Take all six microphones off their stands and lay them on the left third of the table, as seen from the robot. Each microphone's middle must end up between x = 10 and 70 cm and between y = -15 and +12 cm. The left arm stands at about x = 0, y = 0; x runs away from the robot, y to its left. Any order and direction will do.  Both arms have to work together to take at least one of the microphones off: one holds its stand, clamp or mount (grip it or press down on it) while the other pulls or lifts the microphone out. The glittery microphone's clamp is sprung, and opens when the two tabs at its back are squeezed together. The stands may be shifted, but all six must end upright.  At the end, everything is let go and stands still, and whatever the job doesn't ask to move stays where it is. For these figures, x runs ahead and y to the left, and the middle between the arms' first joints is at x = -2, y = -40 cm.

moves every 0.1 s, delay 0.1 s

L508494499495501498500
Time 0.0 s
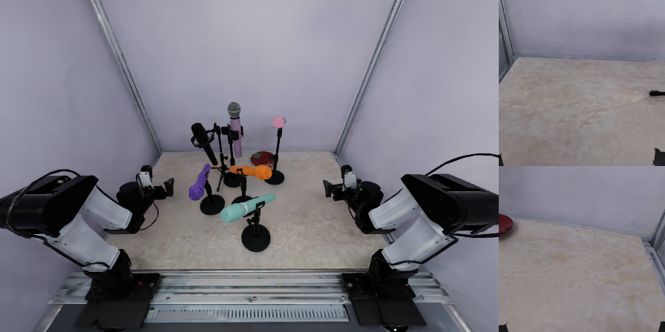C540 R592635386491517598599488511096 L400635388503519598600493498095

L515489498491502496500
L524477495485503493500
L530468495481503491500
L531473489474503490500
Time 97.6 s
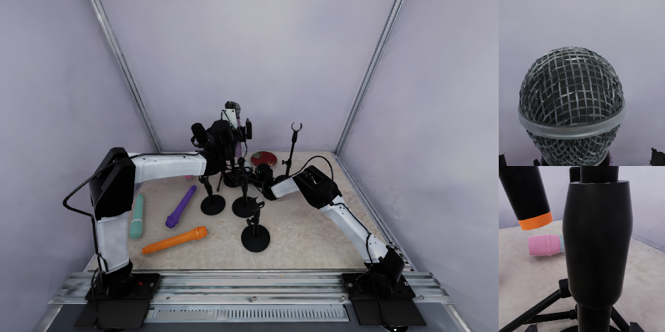C540 R473649414412503548548499588057 L484575412510488599599499490091

R500507502498501498500 L499504505
R500506502 L499504504
R500504502 L500503503
R501503501 L501502501
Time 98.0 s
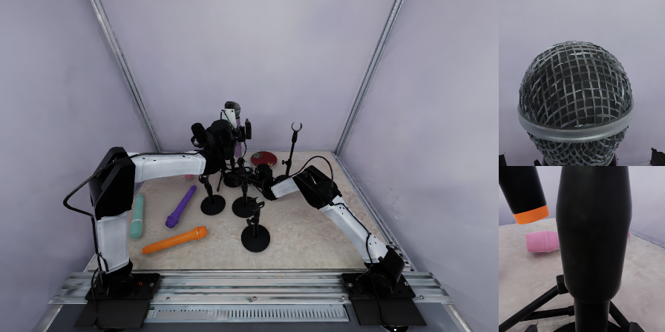C540 R474651415413505548548499588057 L484576413511489599599499489091

hold
hold
hold
hold
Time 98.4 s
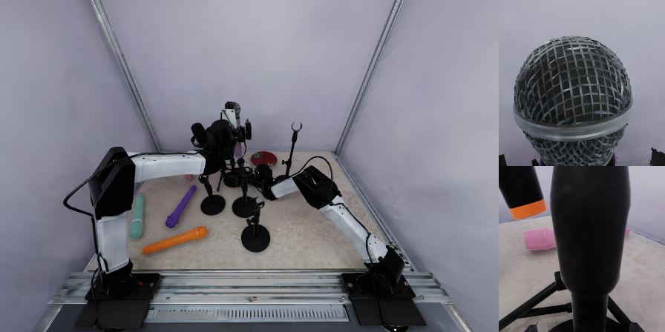C540 R474651415413505548548500588057 L484576413512490599599499488091

R500499500500500500460 L500500500500500500460
R500499500500500500460 L500499500500500500460
R500499500500500500460 L500499500500500500460
R500499500500500500481 L500499500500500500460
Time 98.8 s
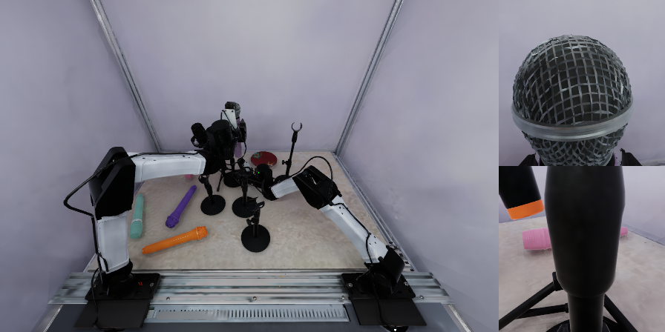C540 R474651416413505550550499587014 L484576413512490599599499488046

R499499499500499500487 L500500499500500500460
R499499499500499500487 L500500500500500500460
R499499499500499500487 L500500499500500500460
L500500500500500500460
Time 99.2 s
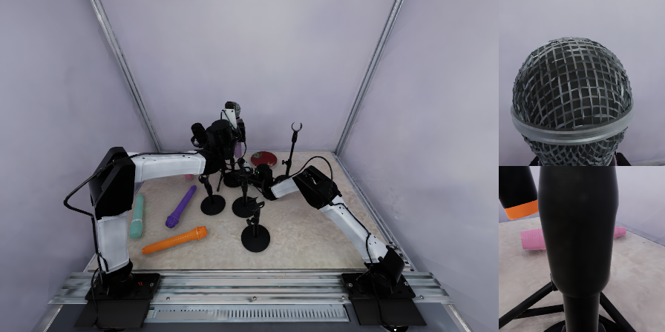C540 R474651416413505550550499587014 L484576414512490599599499488041

L499494500
L499489500
L499478500
L498468500
L497455500
L496445499504500497490
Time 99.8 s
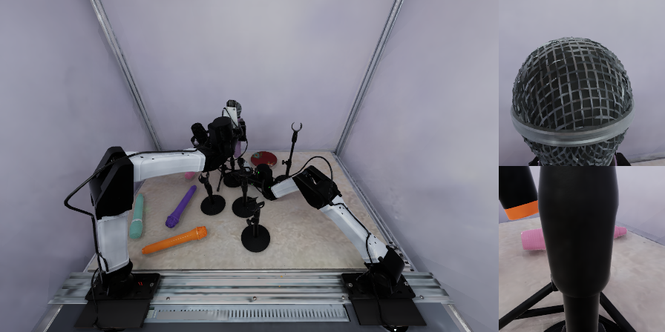C540 R474651415413506549549500587014 L485576415512496599599504488041

L494438497506500495490
L492441495508500492490
L490439494510500491490
L490440494510499491490
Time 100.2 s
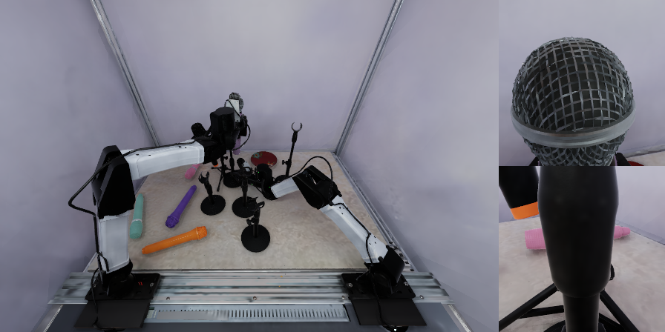C540 R473651415412506548548499588014 L486572416513500599599506487040

R502499501 L490436493511499491490
R502499501 L489433492512499490490
R502500501 L488432491513499490490
L487433491513499490490
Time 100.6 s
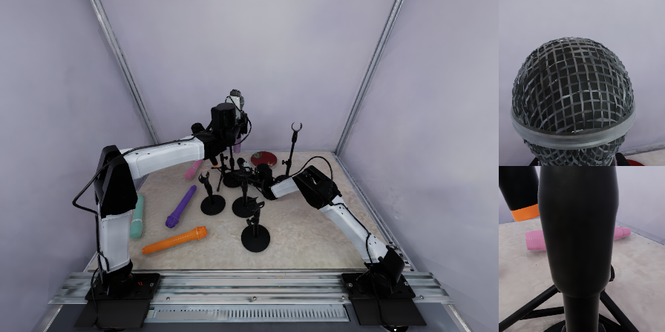C540 R473651415412505548548500588014 L487569417513502599599506487040

L487436491513499491490
L487438492512498491490
L487440492512498491490
L486441492513498491490
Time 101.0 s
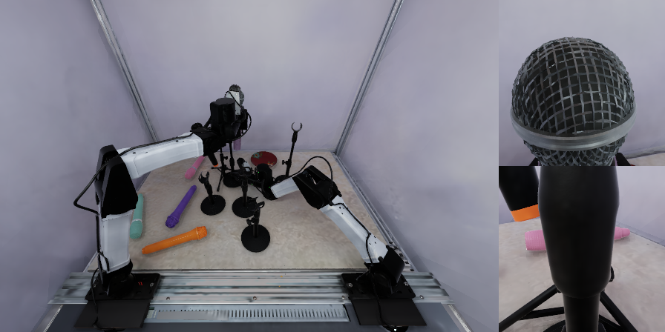C540 R473651415413505548548499588014 L487566417514502599599506486040

L486445491513498491490
L486447491513498491490
L486447491513498491490
L486447491513498491490
L486447491513498491490
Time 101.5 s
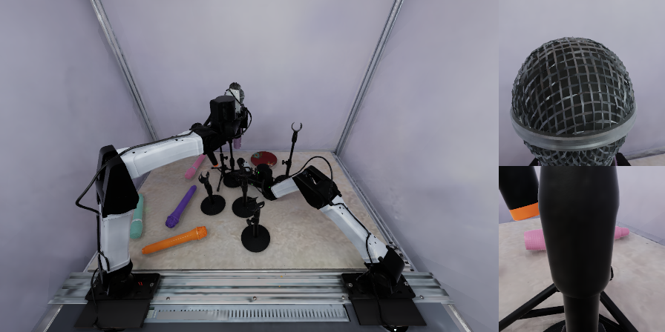C540 R474651415413505548548499587014 L487564417514501599599506486040

L486450491512498491490
L488460492510498492490
L489472493507499493490
L492482496504499494490
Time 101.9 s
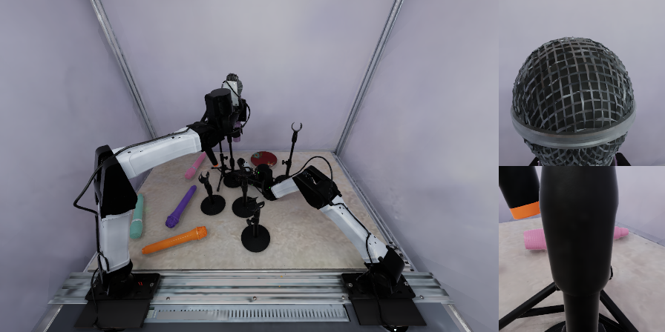C540 R474651415413505549549498587014 L485555415513493599599504487040

L495489497503499495490
L497494499501500497490
L498498500
hold
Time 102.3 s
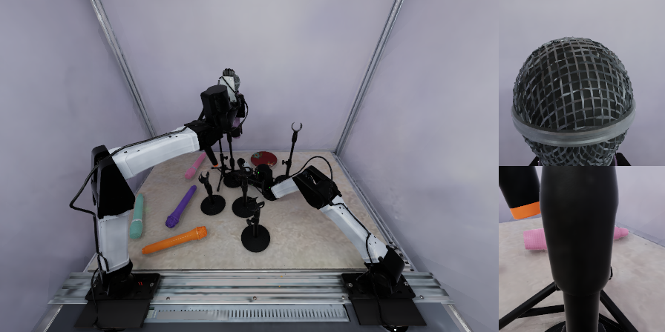C540 R474651415413505549549498587014 L484552415512490599599501488040

hold
L499500500500500499522
L500501500500500499522
L500501500500500499521
L506516503496500504500
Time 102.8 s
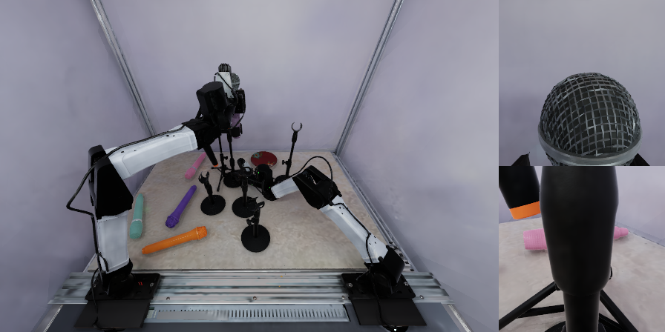C540 R474651415413505549549499587014 L480541412510480598599493489061

L516541511490501509500
L522556517487501513500
L522565516487501513500
L521570514488501512500
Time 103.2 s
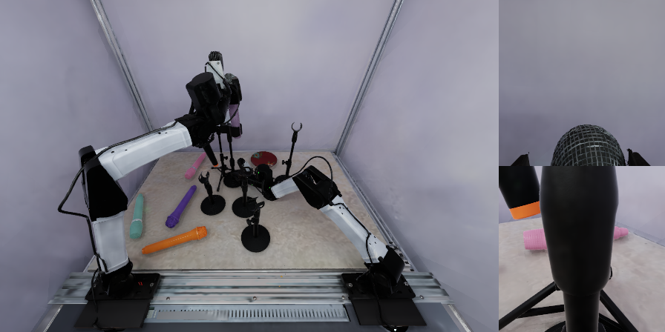C540 R474651415413505549549499587014 L480541412510480598599492489061

L515564508491501510500
L509547503494501506500
L505532501498501502500
L504519499
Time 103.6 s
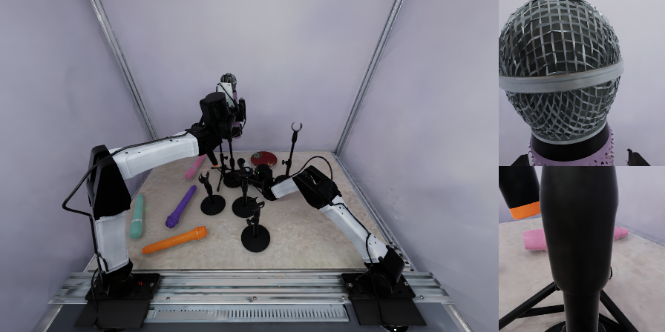C540 R474651415413505549549499587014 L483557415511489599599499489061

L503516499
L503513498
L503516498
L504518498
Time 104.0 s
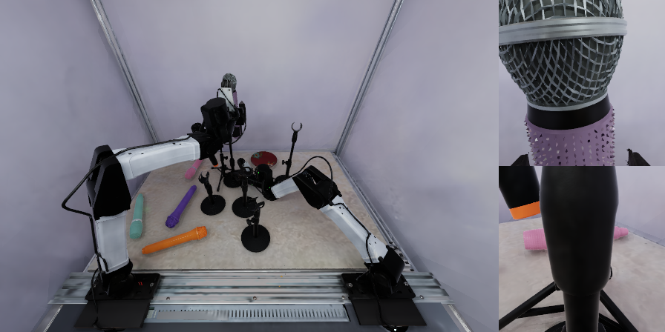C540 R474651415413505549549499587014 L483560415511487599599498489061

L503518498
L502518498
L502515498498500502500
L502512498498500502500
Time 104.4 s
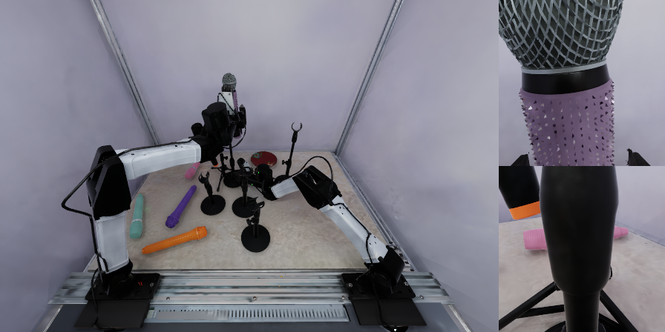C540 R474651415413505549549499587014 L483563415511488599599498489061

L502508498
L502508498
L503509498498501502500
L503509499498501503500
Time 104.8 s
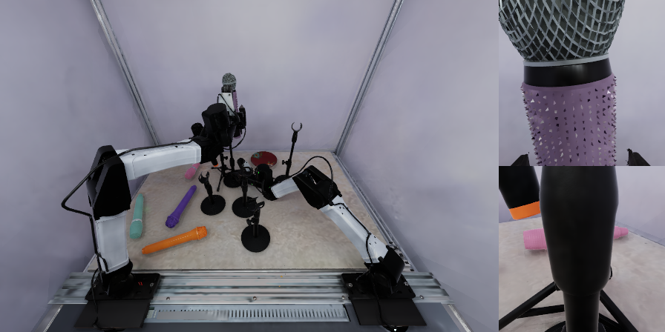C540 R474651415413505549549499587014 L483563415510487599599498489061

L503509499498501502500
L503506498
L502504498
L502502498
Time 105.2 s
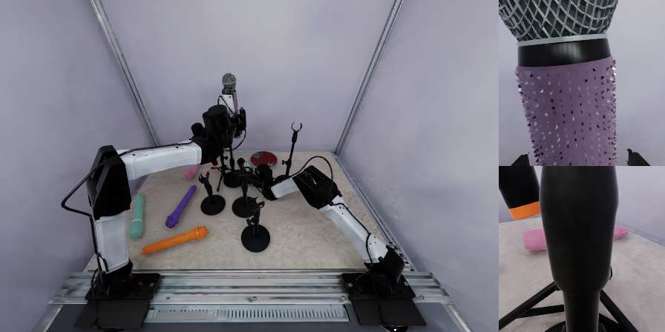C540 R474651415413505549549499587014 L483565415511489599599499489061

L502500499
hold
hold
hold
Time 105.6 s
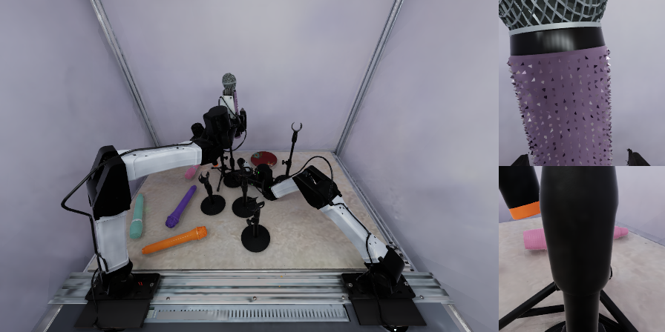C540 R474651415413505549549499587014 L483565415511489599599499489061

L500498499
L500497499
L500497499
L500497499
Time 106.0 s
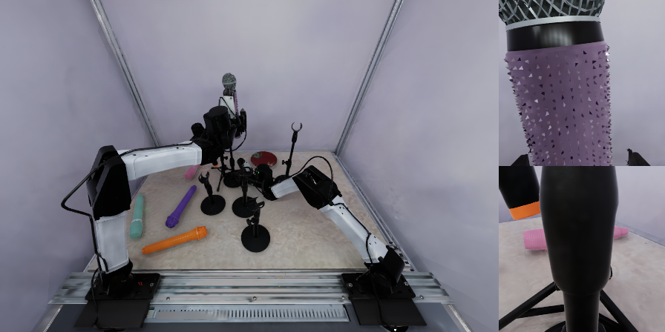C540 R474651415413505549549499587014 L483566415511490599599499489061

L500496499
L500497499
L500497499
L500497499
L499497500
L499497500
L499497500
L499497500500500500460
L499497500500500500460
L499497500500500500460
L498497500500499500463
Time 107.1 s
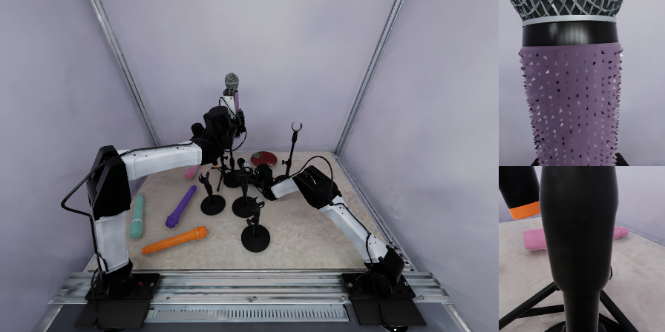C540 R474651415413505549549499587014 L484566415512490599599499488038

L498497500500499500463
L498497500500499500462
L498491500
L498486500
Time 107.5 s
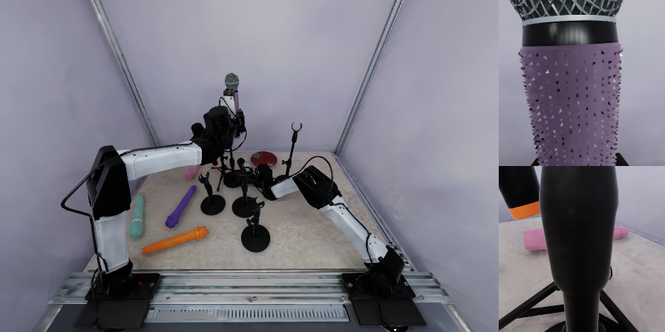C540 R474651415413505549549499587014 L484566415512490599599499488038

L497475501
L496465501
L495449501503498498490
L494435501506498496490
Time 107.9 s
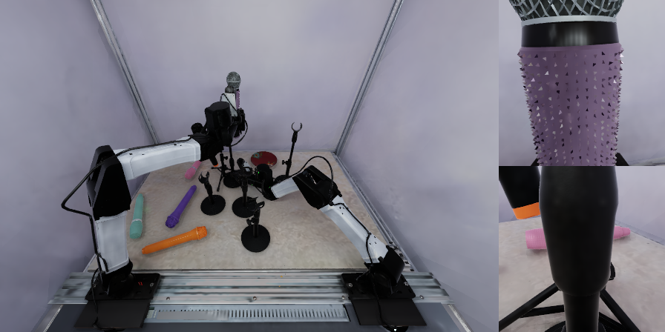C540 R473651414412506548548499588014 L484564415513497599599503487038

R501500502 L493425501507498495490
R501500502 L494426502507499495490
R501499502 L496449502505499496490
R501499502 L499479504
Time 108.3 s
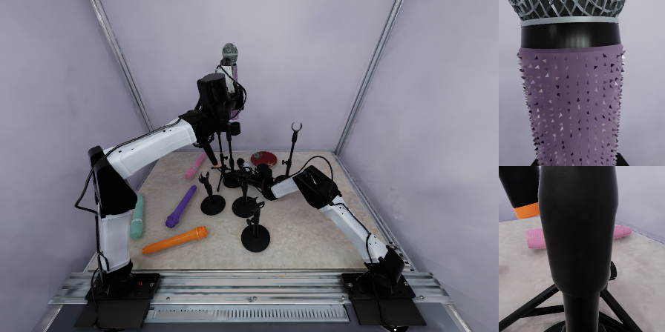C540 R473651414412506548548499588014 L481535412512486598599496487038

R501499502 L507518511497499504490
R501499502 L512534516494499507490
L511530515496499505490
L511528514497499505490
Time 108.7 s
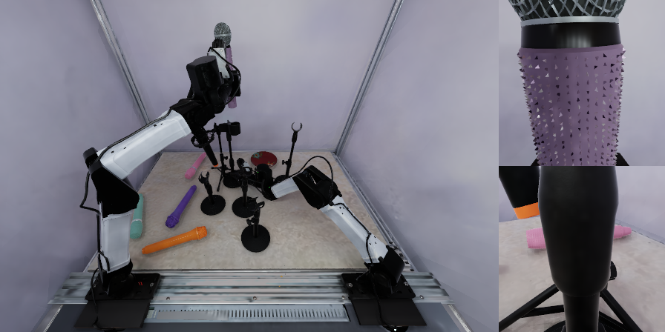C540 R473651414412506548548499588014 L481534412512486598599496487038

L509524513497499504490
L505515509
L500502504
L496493499
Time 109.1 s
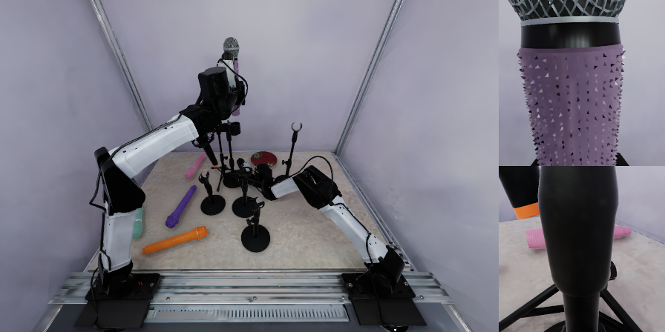C540 R473651414412506548548499588014 L485542416512492599599501488038

L495490497502499498490
L496490497502500498490
L496491497502500498490
L496491497
L496492497
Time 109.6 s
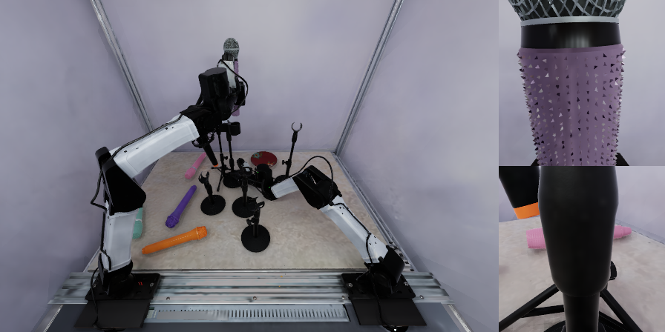C540 R473651414412506548548499588014 L484542416512491599599500488038

L497493497
L497494497
L497495497
L497495497
L498495497
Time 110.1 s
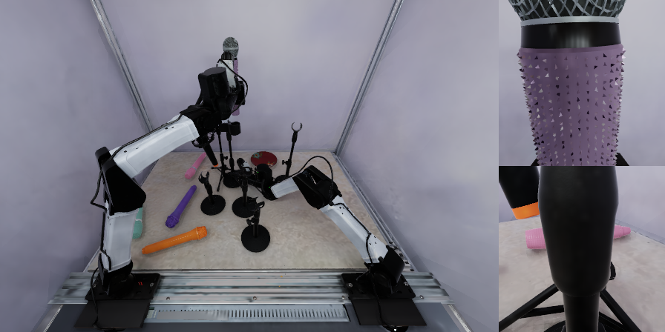C540 R473651415413506548548499588014 L484541416512490599599500488038

L498497498
hold
L501502501
L502503501
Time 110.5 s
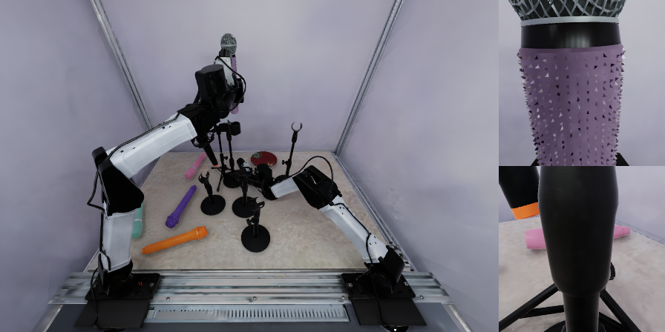C540 R473651415413506548548499588014 L483539415512489599599499488038

L502504502
R500499499501500500540 L489500495495500500490
R500499499501500500540 L476497488491500500490
R500500499501500500538 L475496487491500500490
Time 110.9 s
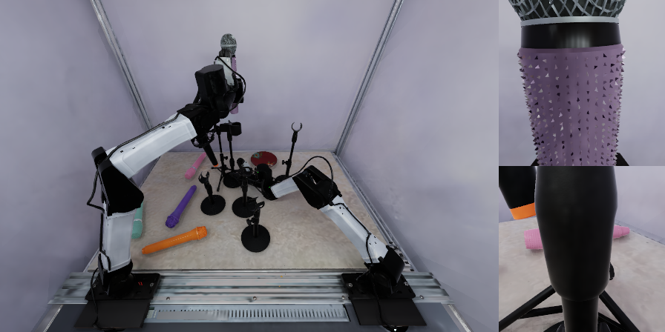C540 R474651415413506549549499587051 L482540415512492599599500488038

R505500495501499500507 L467498482489500499490
R510500492 L466506480486500499490
R514501488 L466520481482501501490
R513501488 L476523487484501501490
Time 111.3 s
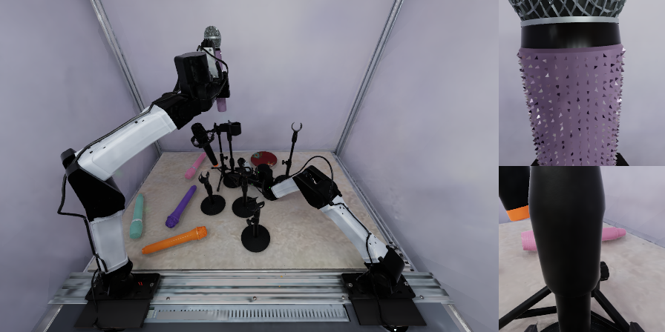C540 R475654414413506550550499587058 L469535408509499600600497491038

R515492486 L477530488483501501490
R517479486503498502500 L477536488481501501490
R522475483504498503500 L473542486479501502490
R516474485504497503500 L476534488482501501490
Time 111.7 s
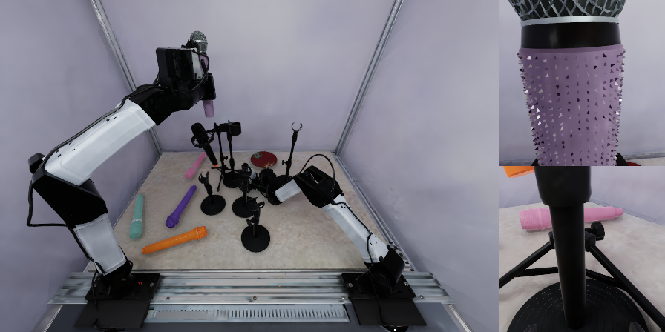C540 R482658412414509551551501586058 L459540404509513599600496492038

R516469484504497503500 L474533487483500500490
R516465483504496503500 L474534488483500500490
R519462480503496502500 L471541488481499501490
R513462483504496503500 L477537491483499501490
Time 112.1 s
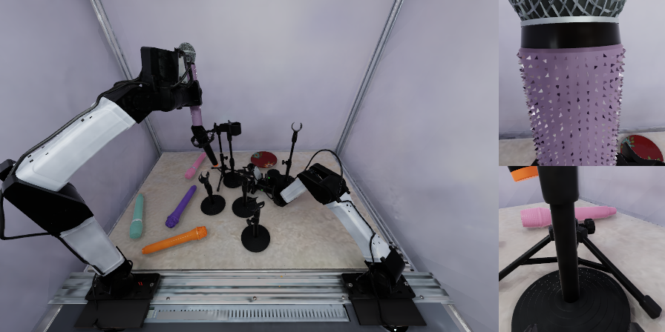C540 R488655409415509552552501586058 L449546400507526596600495494038

R511461485504496503500 L476537492483499500490
R510463485503496502500 L476539493483499500490
R512467483501496501500 L471544493482499500490
R510470485501497501500 L476537494484499500490
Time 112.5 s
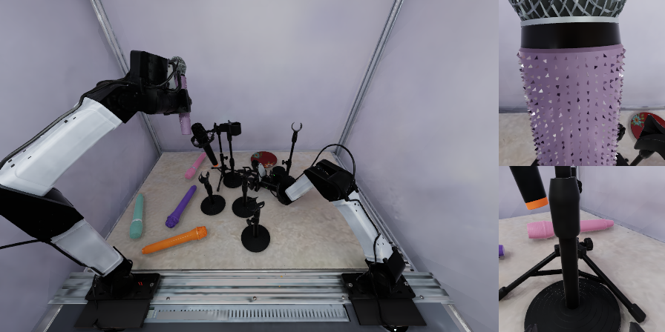C540 R492647407414507551551500586058 L439555398505538592600495497038

R506476487501497501500 L478536494484499500490
R502485489501497500500 L478537495484499499490
R501493489500496499500 L474544495482498500490
R500494489500496499500 L478539495484498500490
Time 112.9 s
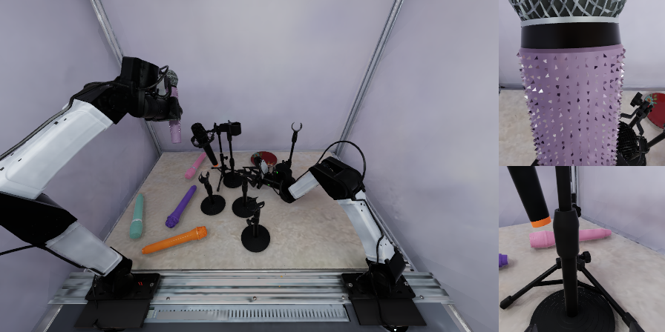C540 R493643407415505552552499586058 L430563396502550587600495500038

R500494489500496499500 L482540497484498499490
R501494490500497499500 L485542500484499499490
R500493491 L482549502482498499490
R500492495 L485542501484498500490
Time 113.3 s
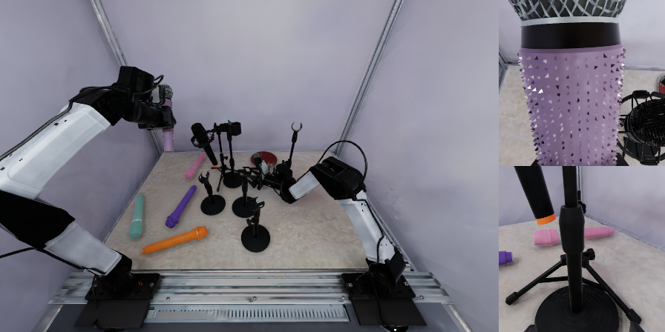C540 R493642405414505550550499587058 L422573396500560580600495504038

R499495497 L488544503484498500490
R499501498 L491549506483499500490
R499506499 L489558509481498500490
R500507499 L491555509482498500490
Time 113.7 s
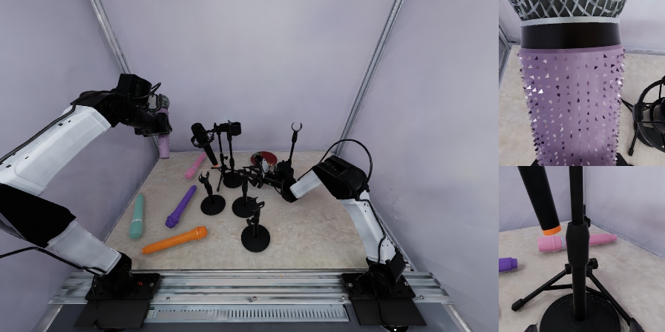C540 R493640404413504549549499587058 L417581397499568573600494507038

R500505499 L491556509482499500490
R500504499 L492554508482499500490
R499503500 L489557509481498500490
R499502500 L491551508483499501490
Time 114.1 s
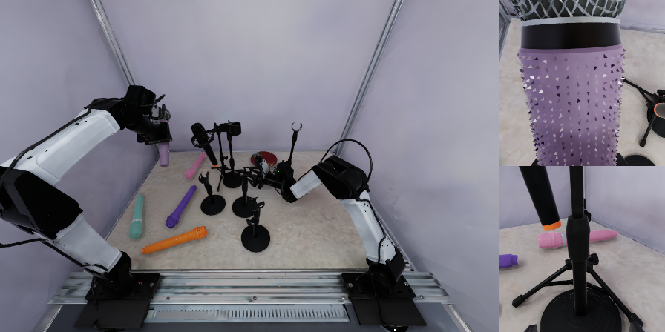C540 R493640404413505549549499587058 L413593399497577564599494511038

L491555506482499501490
L491555505482499501490
L489559506481499500490
L491553504483499500490
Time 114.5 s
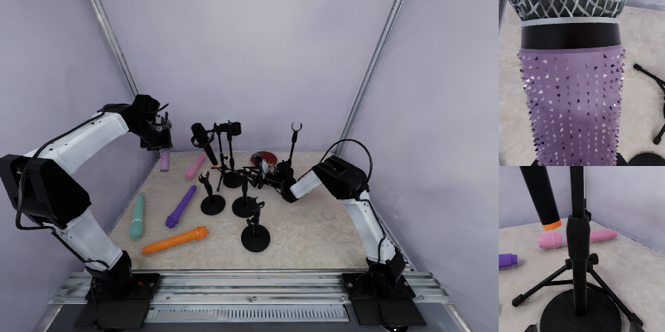C540 R493640404413505549549499587058 L410605402496584555599496514038

L491555503483499500490
L491555502483500500490
L489558504482499500490
L491552503484499500490
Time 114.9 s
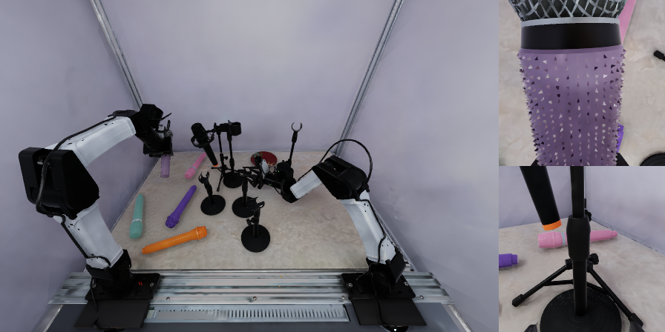C540 R493640404413505549549499587058 L406617404495590544599497516038

L491554502484499500490
L492552502485500500490
L490556502485500500490
L492551501486499500490
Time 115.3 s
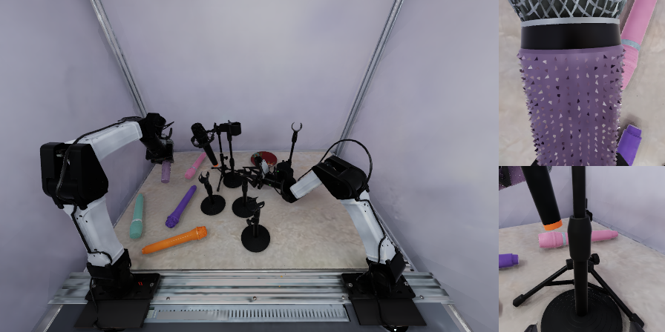C540 R493640404413505549549499587058 L402629406495594534598499518038

L493553500486499499490
L494553499487500499490
L494555500487500499490
L494552498487500499490
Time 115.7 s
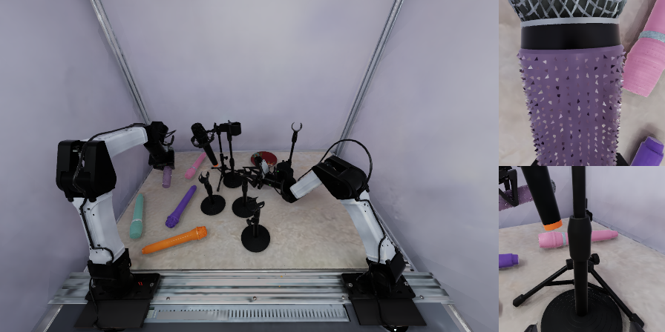C540 R493640404413505549549499587058 L400640408495596527598500520038

L497548495489500500490
L500542494492500500490
L502537493493501500490
L502535494494501500490
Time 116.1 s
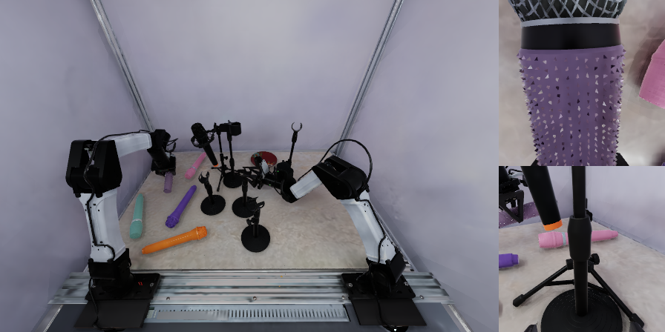C540 R493641404413505549549499587058 L398649408495597523598501520038

L502533494493500500490
L502531493493500500490
L501529492493500500490
R500498501 L501529491493500500490
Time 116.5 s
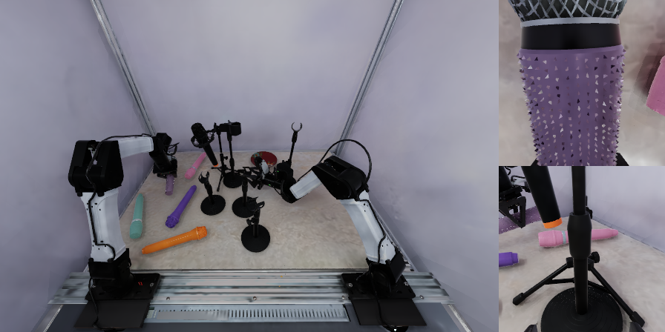C540 R493641404413506549549499587058 L398653409495597524598500520038

L501529490493500500490
L501529490492500500490
R500498501 L501526490492500500490
R500498501 L501523490492500500490
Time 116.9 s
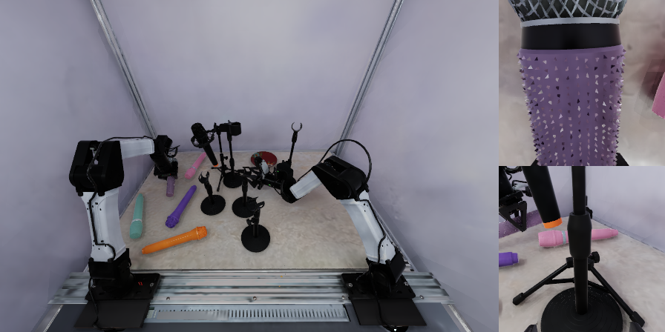C540 R493641404413506549549499587058 L399656409495597524598500520038

L501521490492500500490
L501520489492500500490
L501518489493500500490
L501511491495500500490
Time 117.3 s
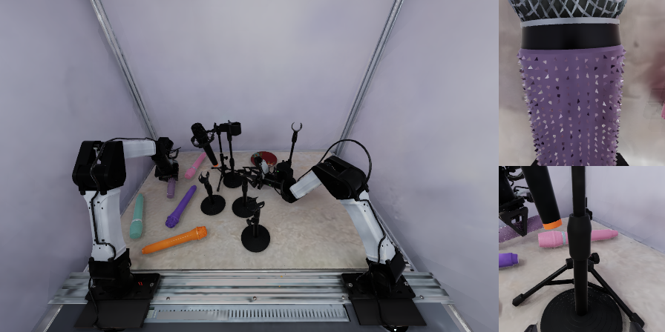C540 R493641404413505549549499587058 L398660408495598520598501520038

L501504493497500500490
L501500496
L501499497
L501499498
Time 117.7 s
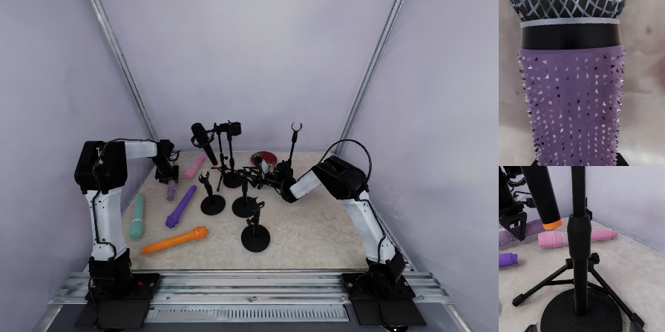C540 R493641404413505549549499587058 L398662406495598518598502520038

hold
hold
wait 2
L501499501500500500522
L501498501500500500522
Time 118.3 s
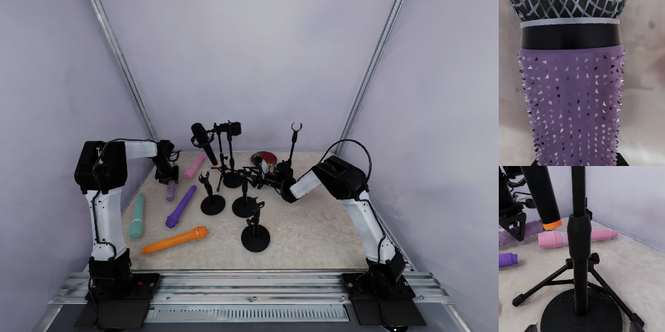C540 R493641404413505549549499587058 L398662406495598517598502520038

L500498501500500500521
L500498501
L500498502
L500498502
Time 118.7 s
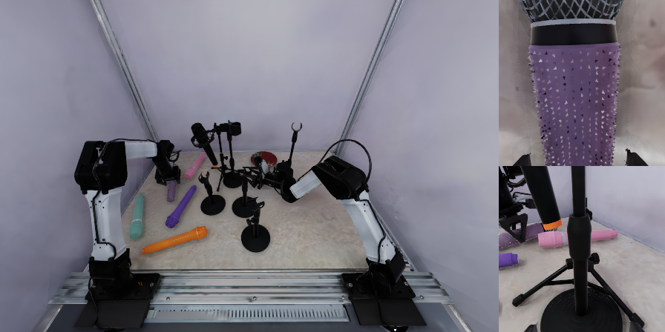C540 R493641404413505549549499587058 L398662405495598517598502520059

L500498502
L499488504503500500500
L500479507506500500500
L502461507512501499500
L505444507517502499500
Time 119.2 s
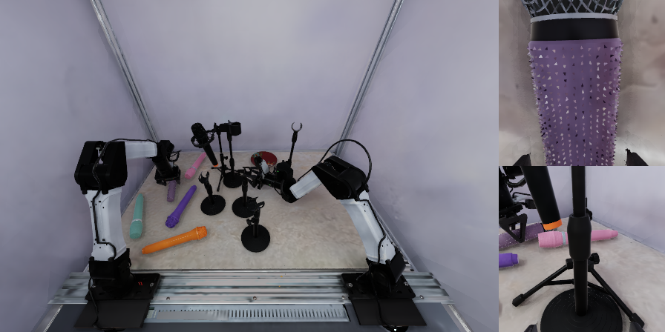C540 R493641404413505549549499587058 L398661405495598517598502520059

L511434502524504498500
L516436497527506497500
L522448493527508496500
L525456495528510496500
